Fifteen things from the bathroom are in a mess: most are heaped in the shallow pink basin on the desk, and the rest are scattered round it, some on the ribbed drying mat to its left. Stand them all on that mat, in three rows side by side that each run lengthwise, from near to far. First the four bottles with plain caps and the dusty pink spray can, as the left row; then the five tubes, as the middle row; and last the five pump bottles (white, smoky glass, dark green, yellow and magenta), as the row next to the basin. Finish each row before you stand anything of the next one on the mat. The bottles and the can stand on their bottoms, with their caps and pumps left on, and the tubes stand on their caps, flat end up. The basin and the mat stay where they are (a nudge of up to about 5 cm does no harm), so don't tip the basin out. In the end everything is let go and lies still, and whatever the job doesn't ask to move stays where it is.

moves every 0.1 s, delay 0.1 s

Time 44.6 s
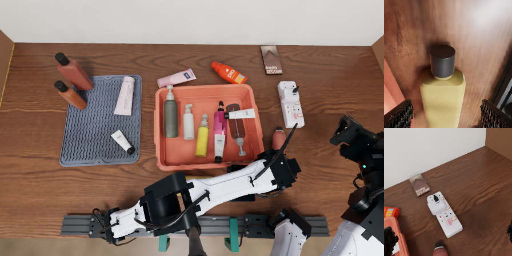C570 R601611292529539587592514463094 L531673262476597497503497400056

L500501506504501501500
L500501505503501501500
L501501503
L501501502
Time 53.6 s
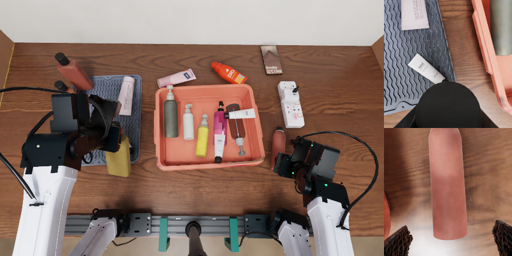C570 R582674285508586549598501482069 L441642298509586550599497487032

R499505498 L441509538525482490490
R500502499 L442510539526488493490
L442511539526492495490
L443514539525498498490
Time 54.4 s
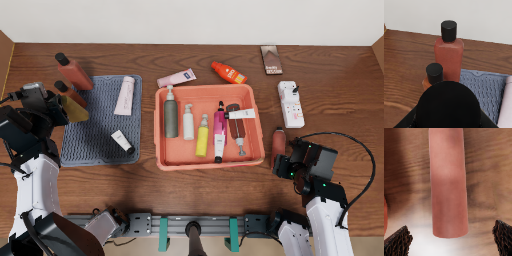C570 R582675284508587548599500483069 L390639323481535592598500520032

L488534515507509499490
L502538507503509497490
L506538504501508498490
L508532501501507498490
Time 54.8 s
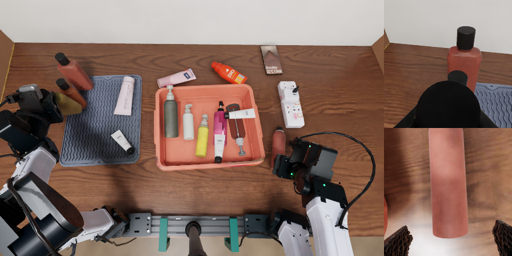C570 R582675284508587548599500483069 L383647328482526595598501518032

L508527501500506499490
L507518501501505499490
L507512501501505499490
L507510500501505499490
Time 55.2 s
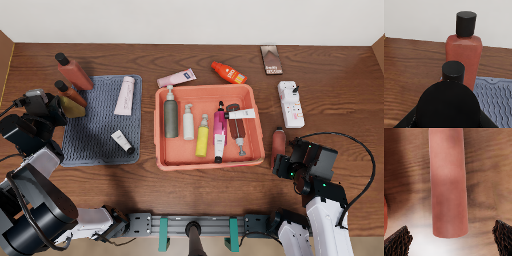C570 R582675284508587548599500483069 L383652328483526595598500517032

L507510501501505499490
L507510501501505499490
L507510501501505499490
L506509500501505499490
L505505500501504500490
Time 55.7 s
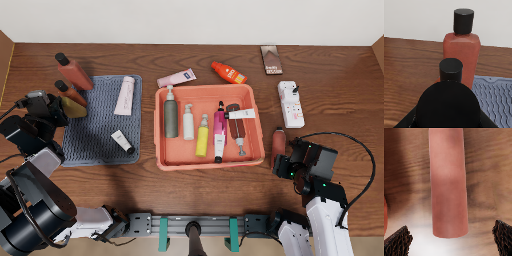C570 R582675284508587548599500483069 L384654328485526595599500515032

L503502500
hold
hold
hold
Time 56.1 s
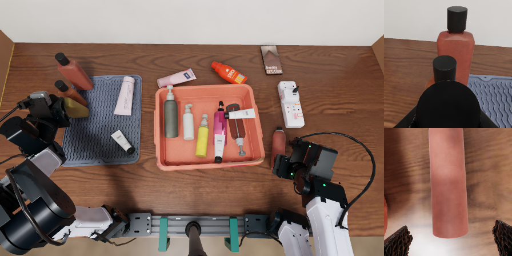C570 R582675284508587548599500483069 L385654328488525596599499512032

hold
L499501500497500500490
L499501500494500500490
L498500500491501500490
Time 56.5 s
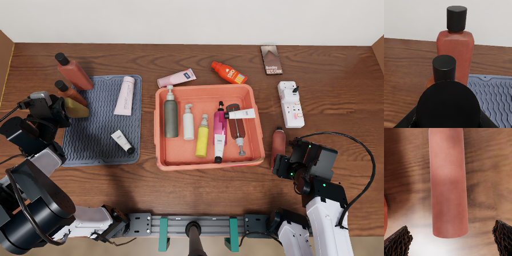C570 R582675284508587548599500483069 L385655328489526596599499512032

L498499500489501500490
L498497499489501500490
L498494498489501501490
L498494499491501501490
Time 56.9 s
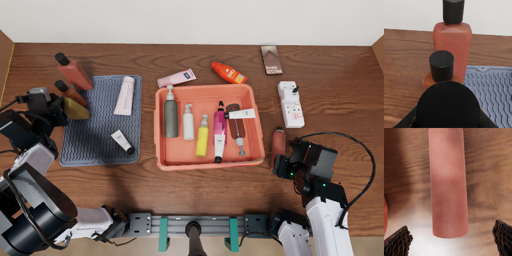C570 R582675284508587548599500483069 L385655329493537593600498508032

L497494499493501502490
L497497499496500502490
L496500499498499502490
L496500499498498502490
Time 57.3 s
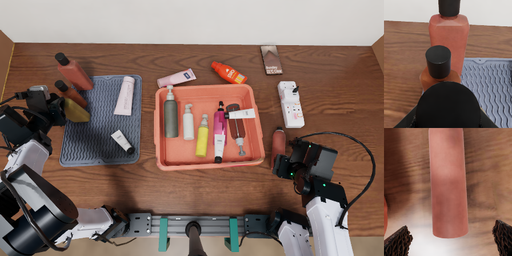C570 R582675284508587548599500483069 L386655328496542590600498506032

L496501499498498502490
L496500499498498502490
L496500499
L496500499
L496500499498498502490
L496500499
L496500500
L496500500
L496500500
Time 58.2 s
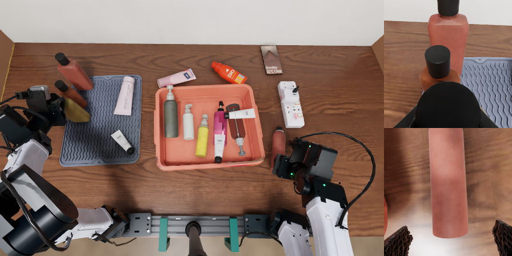C570 R582675284508587548599500483069 L386655328496543590600498505032

L496500500
L497500500
L496499499
L496500499500498501540
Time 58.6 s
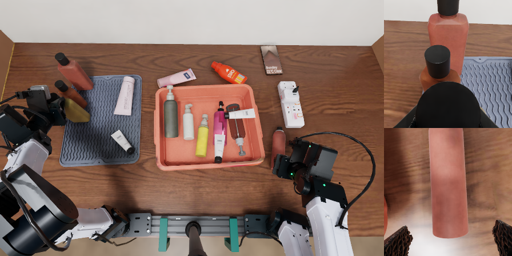C570 R582675284508587548599500483069 L386655329496543590600499505032

L497499499500499501540
L498500499500499500535
L504498501501502498506
L506498501502503498500
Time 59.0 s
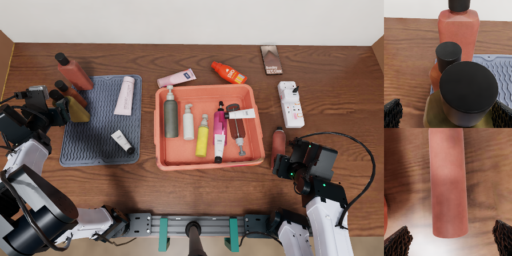C570 R582675284508587548599500483069 L383656328490545589600502510074

L506497501502503498500
L506498501502503498500
L505498501502503498500
R501510506 L505493490
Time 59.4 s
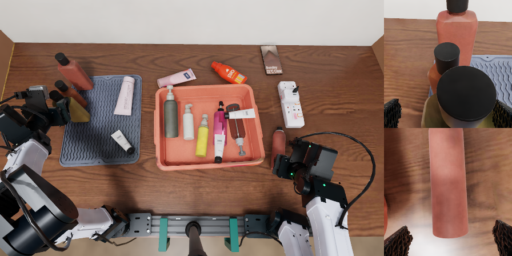C570 R582675284508587548599500483069 L384655328492544589600501509075

R502521512 L504489478
R502530514 L505485465
R500537509 L509488457
R500534510 L526496461498504495500
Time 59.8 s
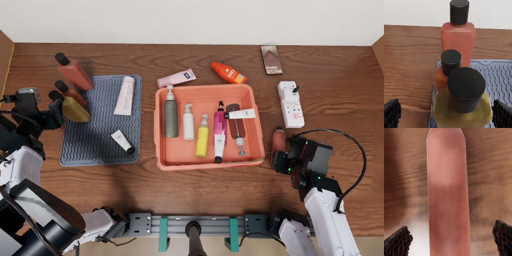C570 R583681290508586550599500484069 L383648321491542590600501509075

R501533510 L540500469499506492500
R500529507 L563504479500511485500
R500525504498502500500 L577507484500514479500
R500518501 L589508492499519473508
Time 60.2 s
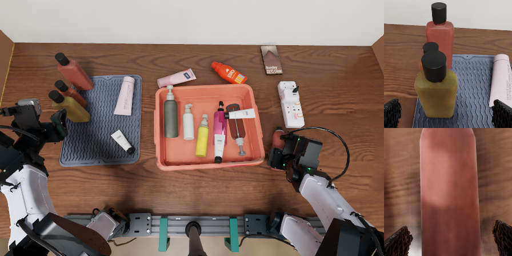C570 R584690295508586550599500485069 L395642311499540591600495504075

R500513499 L594508497497523470508
R499508498 L595508500493526468500
R499505498 L594508500490529467500
R499504498 L593506499487531467500
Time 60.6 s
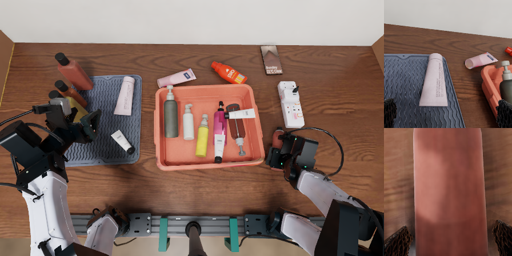C570 R584694296508587549599500484069 L424640312532536588593472478082

R499503498 L592505499485533468500
R499503497 L590503499481534469500
R499503497 L586496501480535471500
R499503498 L571492501482530477500
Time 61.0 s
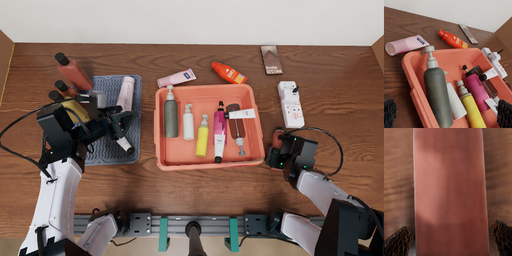C570 R584694295509587549599499484069 L454640313571530564567442453082

R500501499 L558493500483525481500
L534497498488515488500
L518501498491508492500
L507503499494504496500
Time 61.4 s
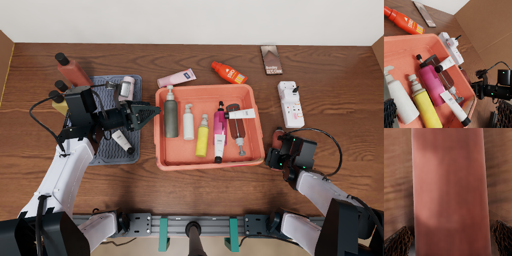C570 R584694295509587549599499483069 L470638314588523542544427448082

L506504500495503497500
L505505501496502498500
L505507500496502498500
L504506501497501499500
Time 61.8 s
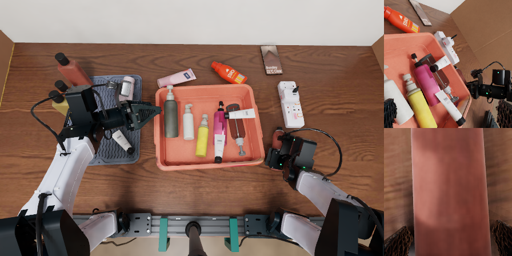C570 R584694295509587549599499483069 L471637314589521540541425448082

L502504500
L501502500
hold
hold
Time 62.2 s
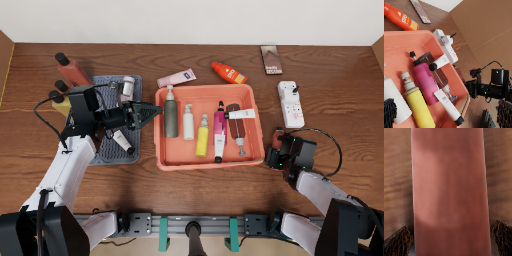C570 R584694295509587549599499483069 L472638314590522538540423450082

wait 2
R500500500500500500460
R500500500500500500460
R500500500500500500460
R500500500500500500460
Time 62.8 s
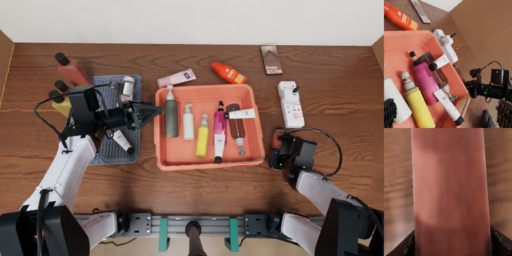C570 R584694295509587549599499483046 L472638314590522538540423450082

R500500500500500500460
R500500500500500500460
R500487500 L500501500498502502500
R500474500 L500502499497503504500
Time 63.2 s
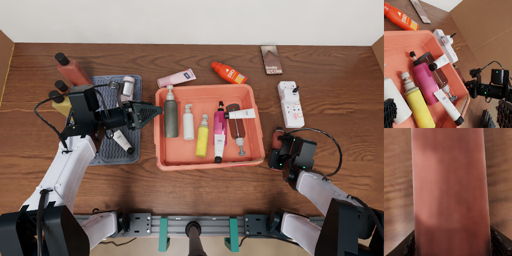C570 R584694295509587548599499483046 L472639314590522538540422451082

R499449505503499499490 L500496505500507506500
R500429516507498498490 L499489510504510508500
R492415531514492495490 L499489511508511508500
R481414536516487493490 L499492509512511507500
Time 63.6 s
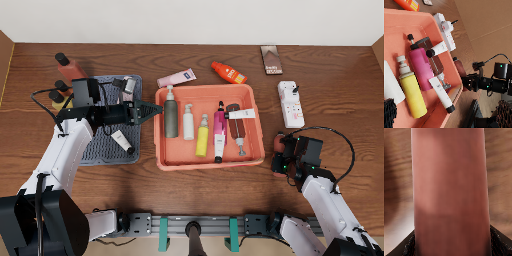C570 R582684289507591541599500483046 L472639314591529528539416461082

R457429533518479494490 L499495505512508506500
R442442530520474495490 L499497504511505504500
R429453528521471497490 L499497502509502503500
R425458528522472500490 L499498501506501502500
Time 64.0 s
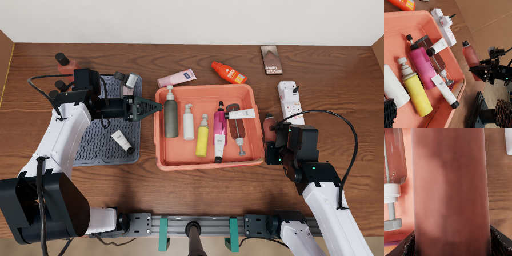C570 R566667297498584554599496510046 L472638316592531523539420453082

R422461529524475503490 L499498501504501502500
R421464527523478505490 L499498500503501502500
R421474522520481507490 L499498501502500502500
R422482519517484508490
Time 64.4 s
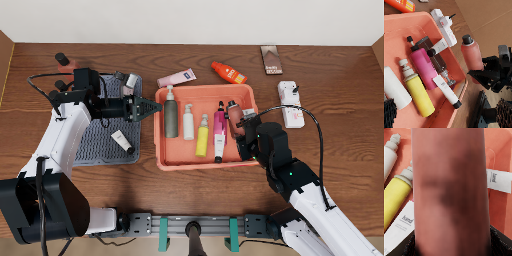C570 R538658305474567569591493541046 L472637316592531523539422451082

R423485518516487510490
R423489516513489510490
R425488515512492511490
R425483517512493513490
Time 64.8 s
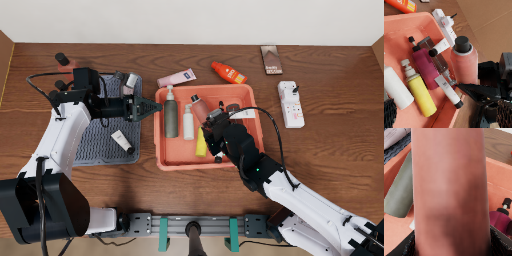C570 R511657309454552572582494557046 L472637316592532524540423450082

R434472519511496514490
R444469517510498513490
R465472513507501510490
R481476511505502507490
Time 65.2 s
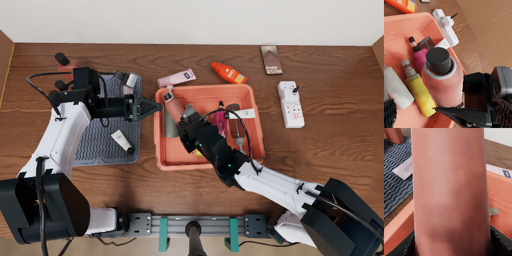C570 R491656312444541572578497563046 L472637316592532524540423450082

R491477510504502506490
R491477509505502506490
R491477509505501506490
R491477509505501506490
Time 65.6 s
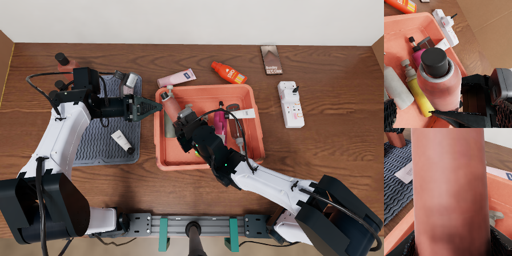C570 R490656312444540572578498562046 L472637316592532524540423450082

R492482507503501504490
R495489504502501502490
R498496501
hold
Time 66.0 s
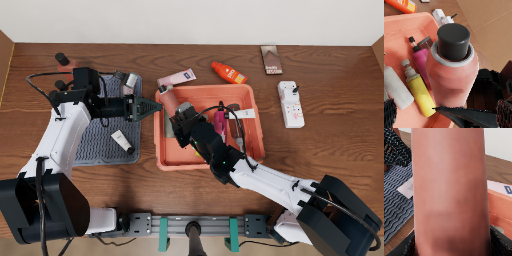C570 R488650314443535574579499561046 L472637316592532524540423450082

hold
hold
L510502502501501500500
L519505505502501500500
L528511503
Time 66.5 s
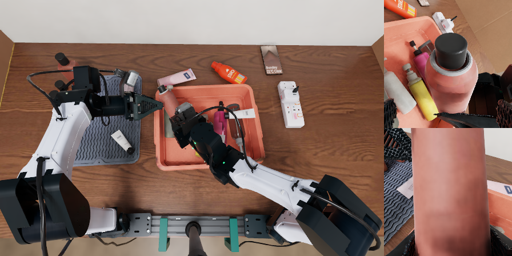C570 R487651314443535575579499561046 L474636319592531525540427445082

L529520498491499499500
L524524497487498499500
L519524496486497500500
L512521497488497500500
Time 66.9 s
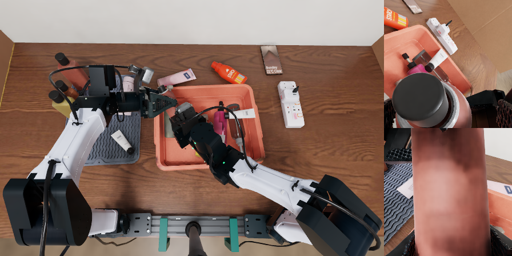C570 R487651314443535574579499561046 L483636321592529524538430440082

L509520496489497500500
L504519496490498501500
L501518495491498501500
L499517495493499501500
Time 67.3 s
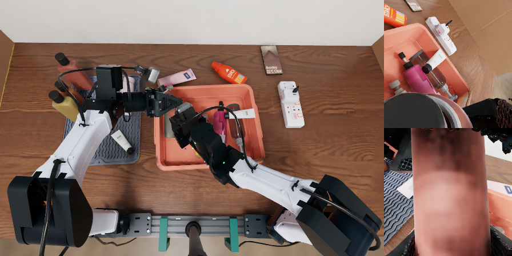C570 R487651314443535574579499561046 L486638322592529524538427444082

L499517495494499501500
L499517495494499501500
L499517495494499501500
L499513496495499501500
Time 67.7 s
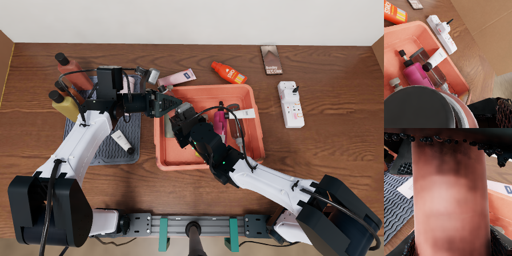C570 R487651314443535574579499561046 L486639321592530524539426446082

L500509498
L500506499
L500504499
L500502500
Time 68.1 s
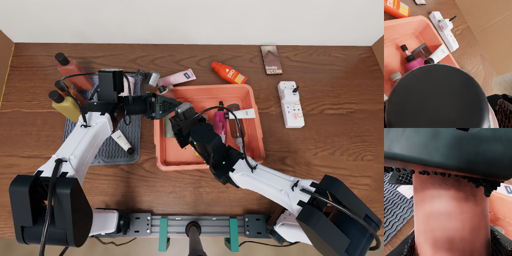C570 R487651314443535574579499561046 L486641320592531524540424448082

L501502500
L501502500
L500502500
hold
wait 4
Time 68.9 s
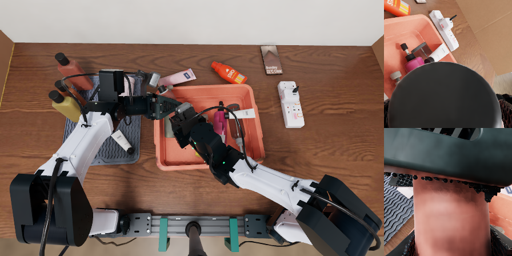C570 R487651314443535574579499561046 L486642320592532524540424449082

hold
L500500500501500500460
L500500500501500500460
L500500500500500500460
L500500500500500500460
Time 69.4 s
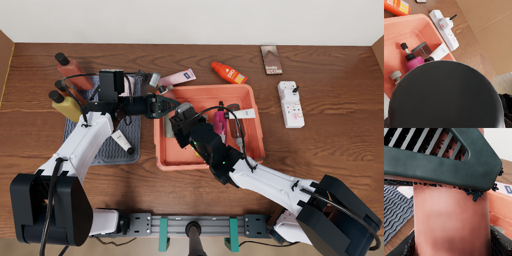C570 R487651314443535574579499561046 L486642320592532524540424449050

L500499500501500500460
L500499500501500500460
hold
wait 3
R500500500500500500528
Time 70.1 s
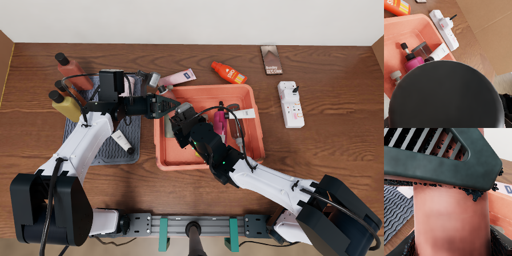C570 R487651314443535574579499561046 L486642320592532524540424449050

R500500500500500500528
R500500500500500500522
L501495500
L501494500
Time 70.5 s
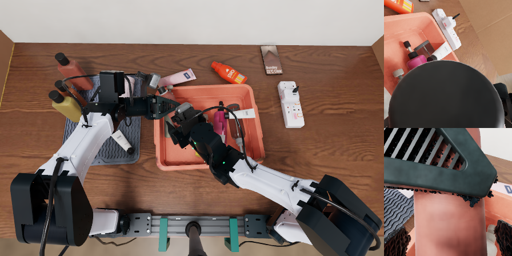C570 R487651314443535574579499561072 L486643320591533524541424450050

L501494500
R507496491 L501495500
R514492481 L501495500
R523487470 L501495500
R529484465 L501495500
R531478469 L487496499503497501490
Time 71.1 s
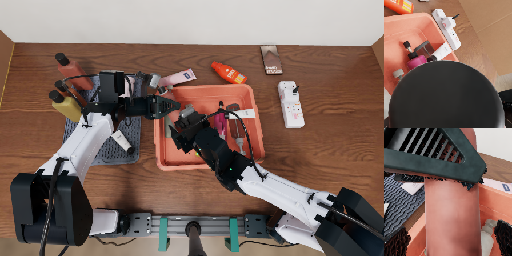C570 R491647308442535574578498562072 L486643320591533524541424450050

R531473474499500500500 L474497498506493503490
R532477496499502496500 L451499495510485507490
R532483514500503492500 L434503491513478510490
R532492542500505485477 L423508490514474515490
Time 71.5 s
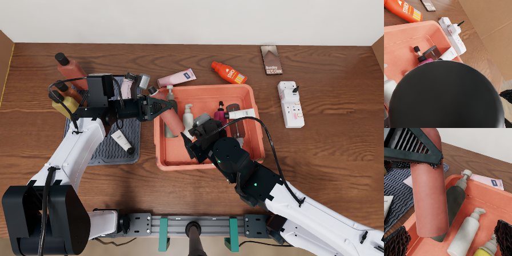C570 R502640302445538575580496560072 L476642319588533535547428449050

R531493559501504482477 L419512492514472518490
R527502571500501478490 L417517493512471521490
R525514573497497476500 L416521491511471523490
R520519574496493476500 L416524491509472526490
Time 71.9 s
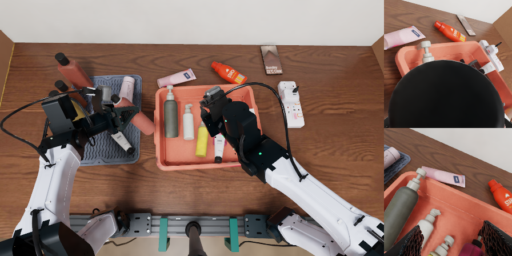C570 R513639323462549579583481552050 L450643316567537565572445457050

R517520575495490478500 L416526491508473528490
R514525573495488480500 L416529490505475529490
R515531571495487481500 L416531489503476529490
R515539566495486483500 L416531491500479527490
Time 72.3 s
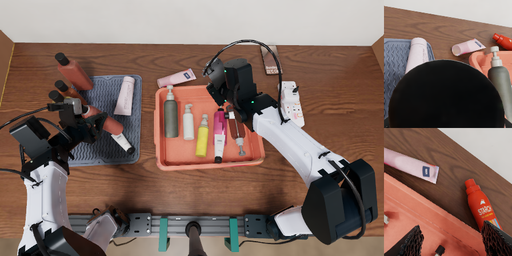C570 R520647349473562574575465557050 L423648313534542584593470477050

R517545564495486485500 L416533494497480525490
R517548559494487487500 L422534501494484518490
R517550555494487488500 L428529508494488514490
R514543545496488491500 L446525510496492510490
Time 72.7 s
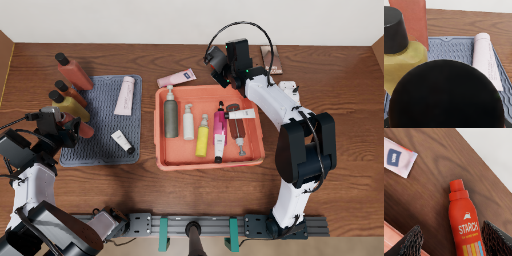C570 R525661371478571567562458566050 L398657312509547588599491495050

R512536536497490494500 L460521509499494510490
R508522520498492497500 L477523504499496506490
R503511510499494499500 L485527500497496503490
R501505503499496501500 L491527496496496501490
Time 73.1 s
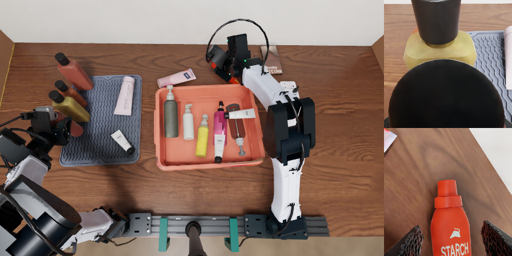C570 R528672382479574563554455571050 L388663315503546589600499498050

R501504502498497501500 L494526494496496500490
R502507500498498501500 L496522493496496500490
R502507501498498502500 L496517493496496499490
R503508500498499502500 L495513493496496500490
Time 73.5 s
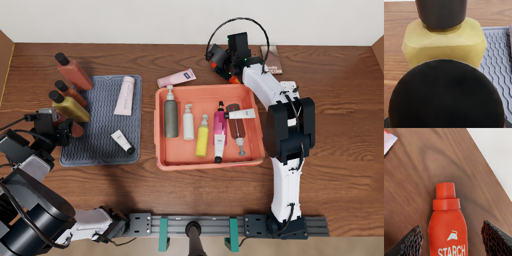C570 R528671383478574563552454572050 L387667316502546589600500498050

R503507500 L495512494496496500490
R501503500 L495512494496496500490
L495512493496496500490
L496511494496497500490
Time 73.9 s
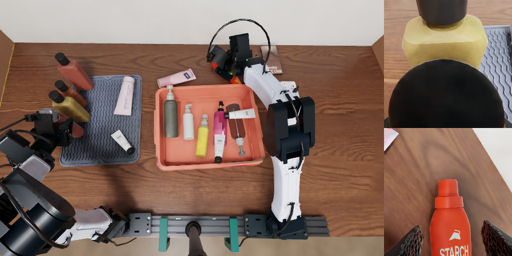C570 R528673383476575562552456573050 L387668315501547588600500499050

L497508496497498500490
L498504498
L500502499
hold
